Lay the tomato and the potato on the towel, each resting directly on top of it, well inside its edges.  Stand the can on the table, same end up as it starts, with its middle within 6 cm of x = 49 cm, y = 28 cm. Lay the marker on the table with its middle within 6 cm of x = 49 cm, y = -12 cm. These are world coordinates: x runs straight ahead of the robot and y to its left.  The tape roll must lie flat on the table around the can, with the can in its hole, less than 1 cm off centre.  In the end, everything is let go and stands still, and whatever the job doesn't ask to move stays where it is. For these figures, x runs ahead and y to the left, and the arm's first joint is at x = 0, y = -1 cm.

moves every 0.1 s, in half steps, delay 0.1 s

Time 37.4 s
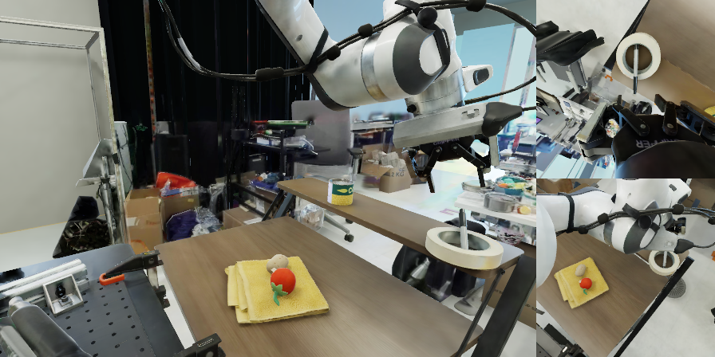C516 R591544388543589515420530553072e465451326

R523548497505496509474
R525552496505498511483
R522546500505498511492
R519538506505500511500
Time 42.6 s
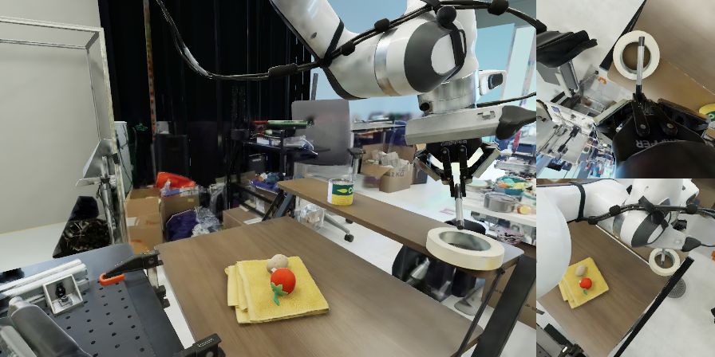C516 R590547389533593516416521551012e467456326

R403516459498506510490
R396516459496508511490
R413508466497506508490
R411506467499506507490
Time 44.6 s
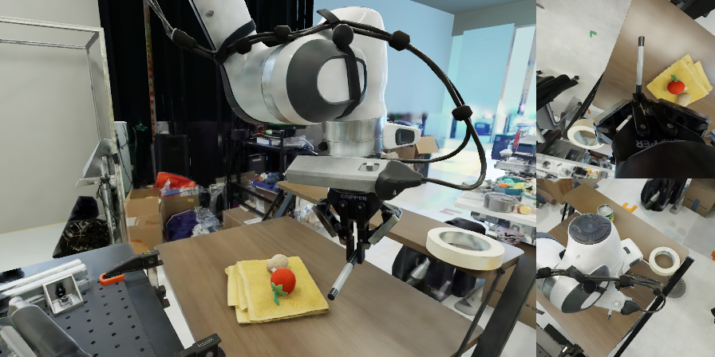C516 R536566363510599504416506553012e451428316

R431530479498506505490
R427544479496506506490
R442534487
R454548494497504504490
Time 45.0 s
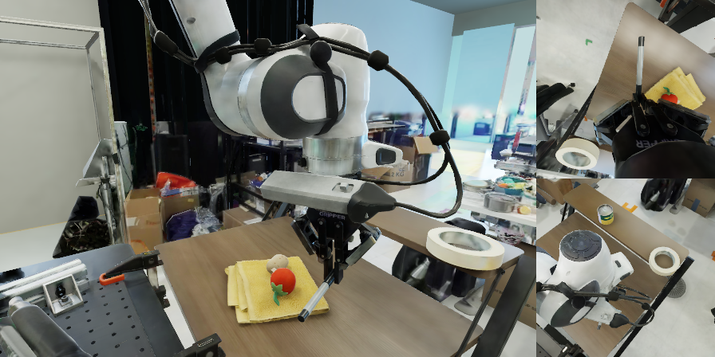C516 R526572358505600502416503555012e450427315

R464560500497504504490
R467580501497504504490
R476568506
R487570509498500501490
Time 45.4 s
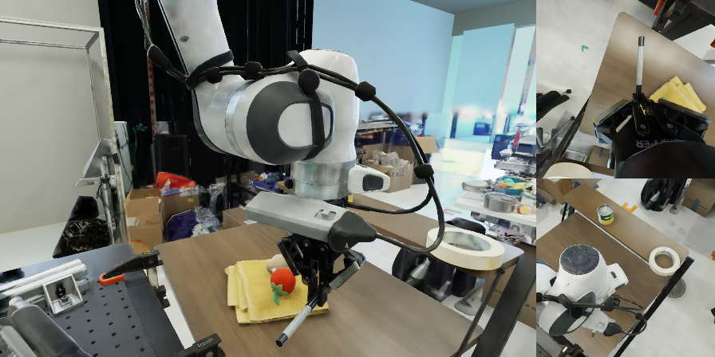C516 R520580355500600501417500556012e452430316

R496564513
R504560516
R507554519498500496490
R510548520
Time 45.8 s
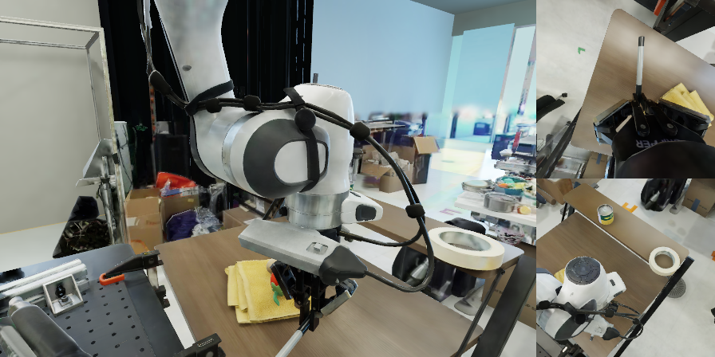C516 R518589354498600500417498556012e456435318

R510532520
R510526520
R510522520
R509522518
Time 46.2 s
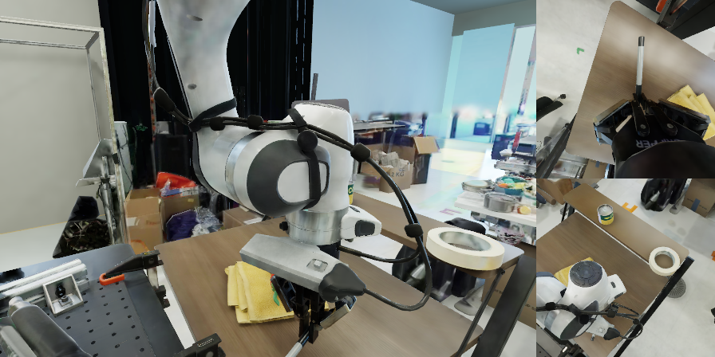C516 R518594354498600499417498556012e459438319

R507524519
R507526519
R507526519
R507520519
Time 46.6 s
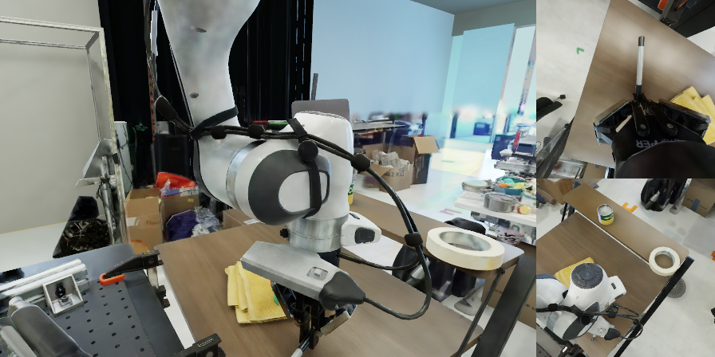C516 R518597354498600499417499556012e460440320

R507514519
R507508519
R507504519
R504502516
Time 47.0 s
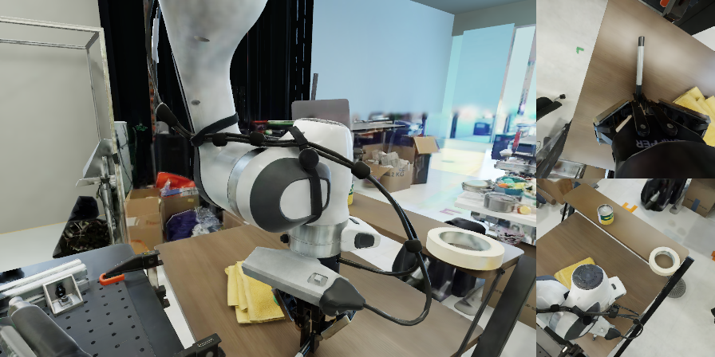C516 R519599355499600499417499556012e461442320

R502502513
R499500507
hold
hold
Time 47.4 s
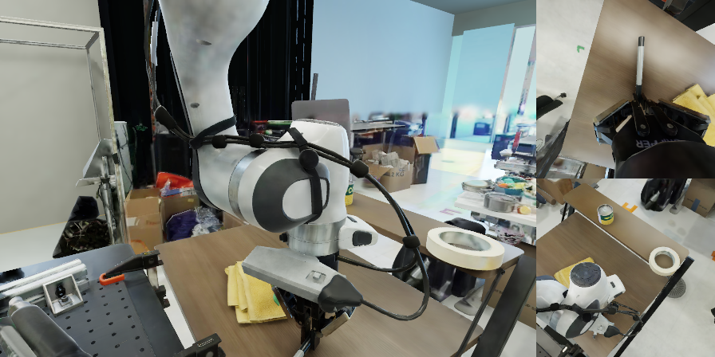C516 R519599356500600499417500556012e461442321

hold
R501500502500502500540
R499500503500502500540
R499500503501500502540
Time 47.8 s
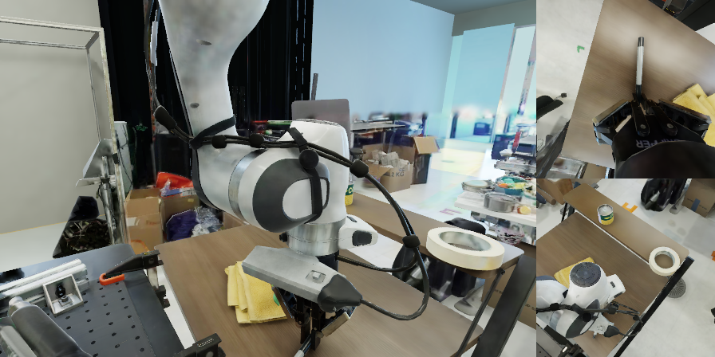C516 R519599356500600499417500556013e461442321

R498500501501500502532
R498500501501500502524
R498500501501500502515
R493472499501500502507
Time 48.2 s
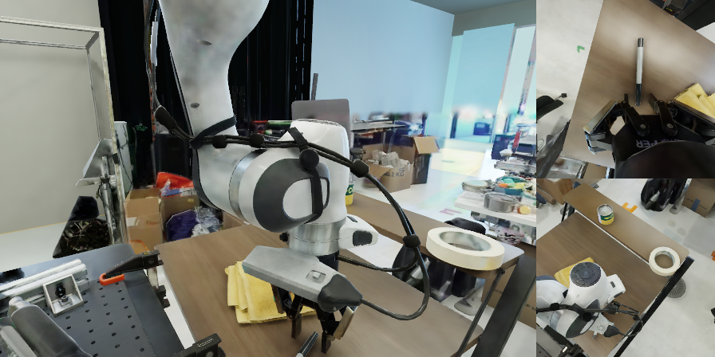C516 R519599356500600499418501557052e461442321

R487444497
R490402498502502499500
R490366494501506502500
R503346496501514502500
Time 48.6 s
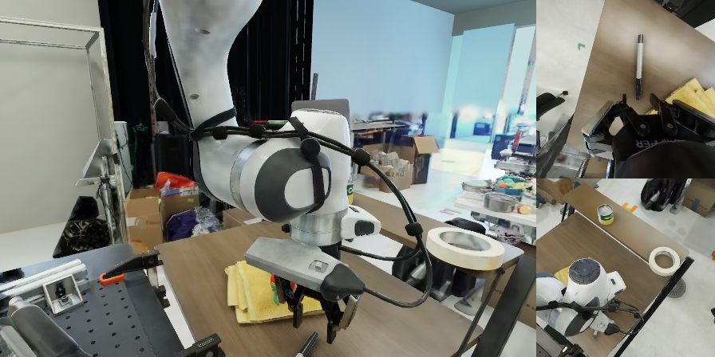C516 R521594358502600501418501557055e459439320

R515338503503522501500
R537354515504526500500
R551374526504528500500
R573404537504528500500
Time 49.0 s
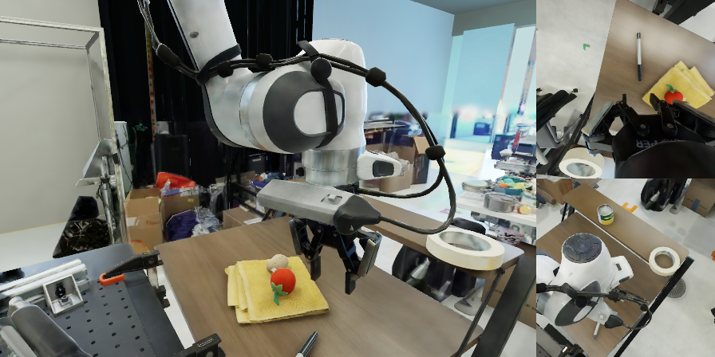C516 R529572360506600502424503565055e452429317

R591428546505528502500
R603446553507528501500
R611460560508528503500
R618470564508530503500
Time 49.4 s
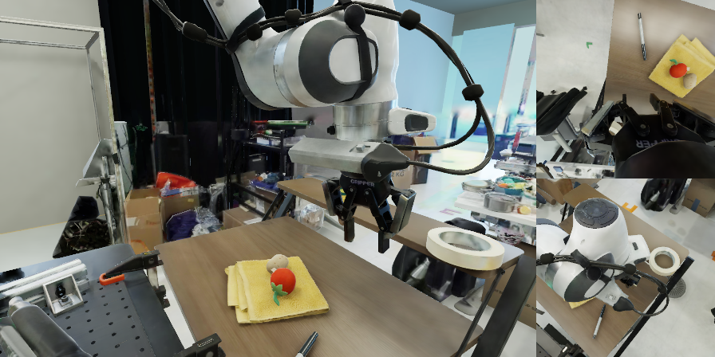C516 R544559366511599504433504574055e451429318

R622474564508530503500
R625476565507530501500
R627474565509528500500
R616476560507526501500
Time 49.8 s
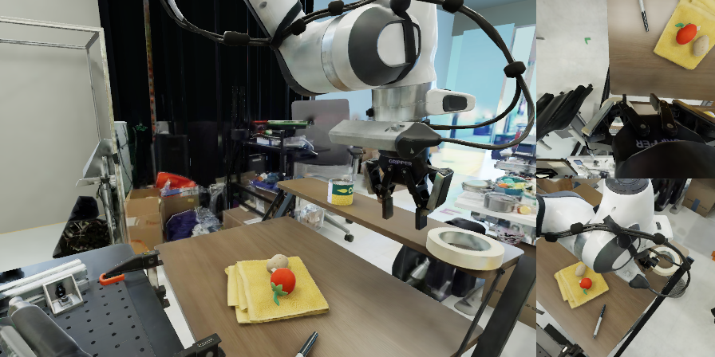C516 R562553373515599505445504584055e457437322

R605480557508522503500
R583486548506518504500
R566490541506514504500
R540498529504508504500
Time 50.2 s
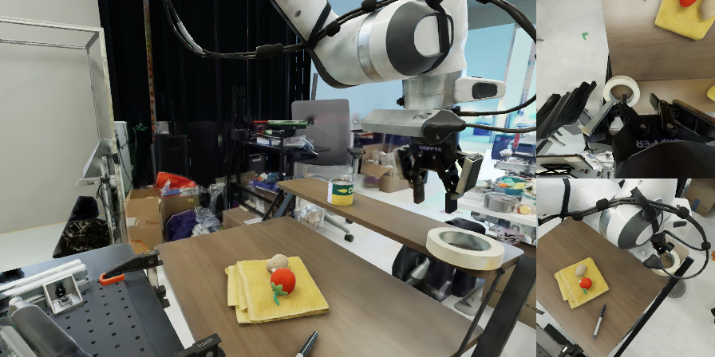C516 R577549380518598506455503589055e462447327

R522500520504504507500
R507502514504502507500
R499500512504502507500
R494500510504502507500
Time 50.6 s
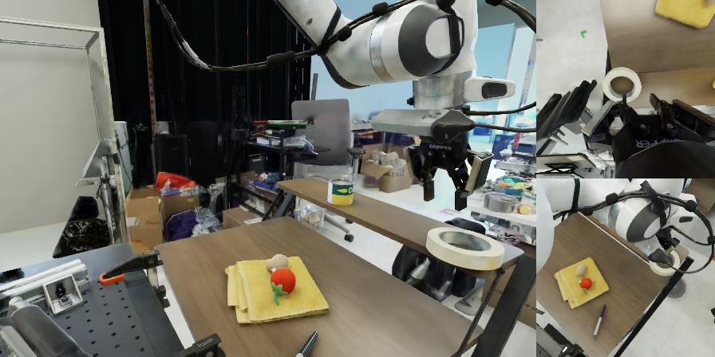C516 R581549382519598506457503590055e465452329

R491500509504500507500
R491498509502500508500
R491498509502500508500
R491498509504500507500
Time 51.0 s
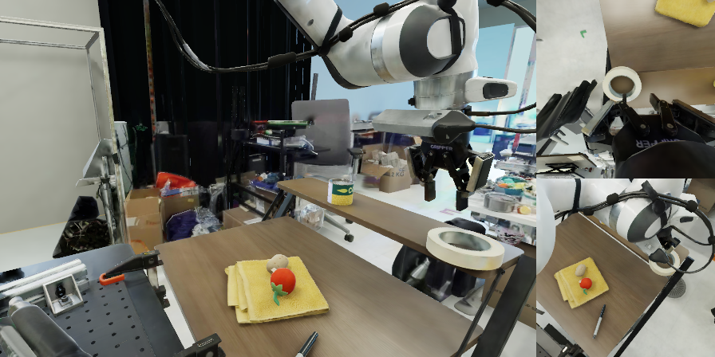C516 R582549382519598506457502590055e465453329

R491500509504500507500
R490500507504500507500
R490500507504500507500
R490500507504500507500
R490500507504500507500
R490500507504500507500
R492500506
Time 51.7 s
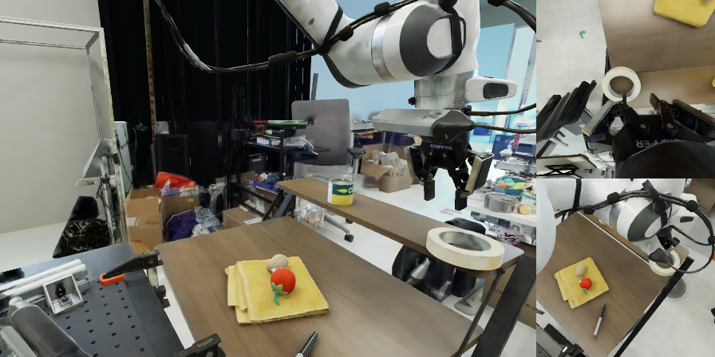C516 R581549382518598507458501591055e465453329

R496500504
hold
hold
hold
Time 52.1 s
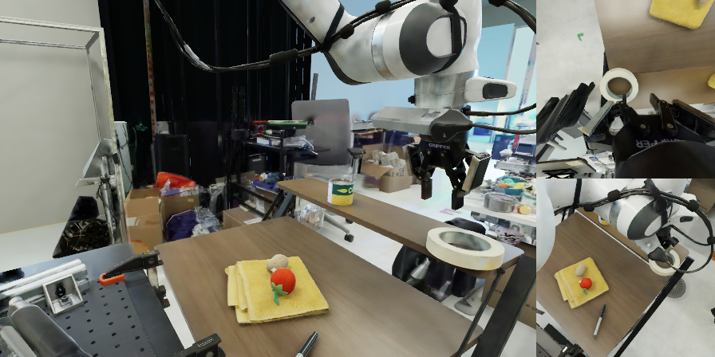C516 R581549383515598508458499591055e465453329

hold
hold
R503526501
R504548500
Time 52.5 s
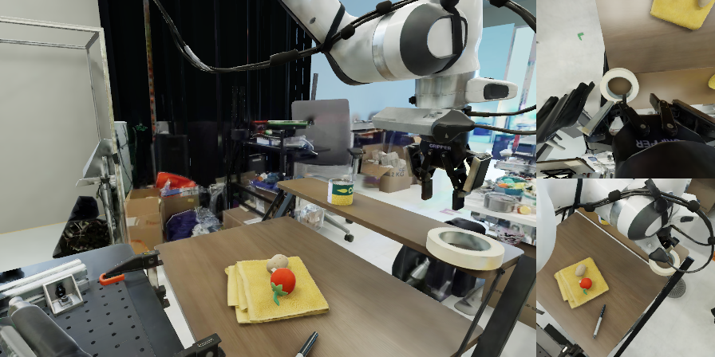C516 R581549383515599508457499590055e465454329

R505554502
R511556504
R515548508
R520540508502500495500
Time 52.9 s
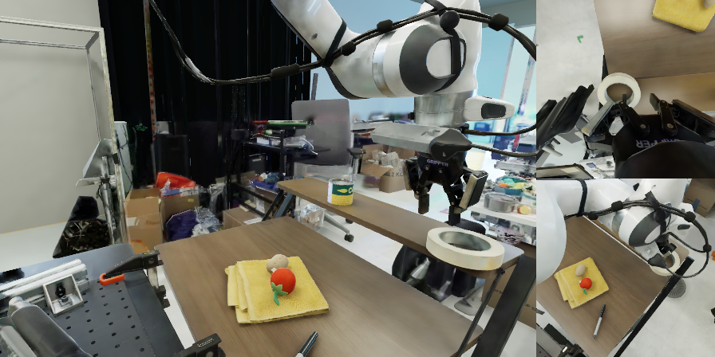C516 R580556382513599507457499590055e466457330

R520534508501500493500
R520526508501500493500
R517522507501500493500
R517518507501500493500
